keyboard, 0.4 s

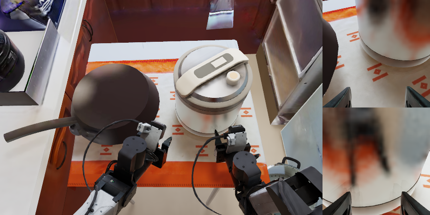R 152 762 324, -14 26 96, 99 0 15, 51. L -52 714 295, 43 49 76, 88 -5 -47, 54. Camera 852, -6 87 49, 100 7 0

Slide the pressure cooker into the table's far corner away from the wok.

R> a1 f1 x1 L> d38 f32 w9 i6 e5 l2 x4
